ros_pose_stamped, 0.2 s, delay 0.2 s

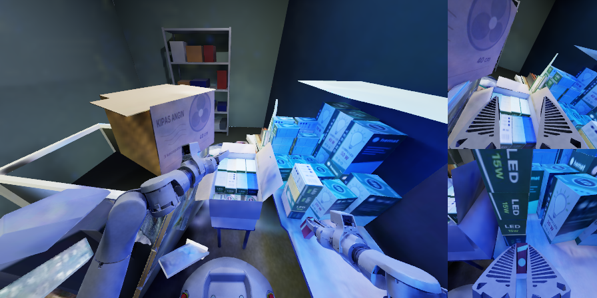R 336 -374 110, 72 -9 -69, -12 -99 0, 20. L 535 53 335, 87 -38 -32, -23 -88 42, 95. Base. Camera 51 25 716, 81 0 -58, 0 -100 0
right_pose: {position: {x: 0.3362, y: -0.3740, z: 0.1095}, orientation: {x: 0.918, y: -0.055, z: 0.391, w: 0.025}}
right_gripper: {position: 0.0200}
left_pose: {position: {x: 0.5349, y: 0.0525, z: 0.3352}, orientation: {x: 0.811, y: 0.020, z: 0.529, w: 0.248}}
left_gripper: {position: 0.0948}
base: {forward: 0.0000, left: 0.0000, turn_left: 0.000}

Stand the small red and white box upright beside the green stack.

right_pose: {position: {x: 0.3366, y: -0.3752, z: 0.0984}, orientation: {x: 0.919, y: -0.058, z: 0.389, w: 0.023}}
right_gripper: {position: 0.0158}
left_pose: {position: {x: 0.5350, y: 0.0526, z: 0.3352}, orientation: {x: 0.811, y: 0.021, z: 0.530, w: 0.247}}
left_gripper: {position: 0.0955}
base: {forward: -0.0001, left: 0.0000, turn_left: -0.001}
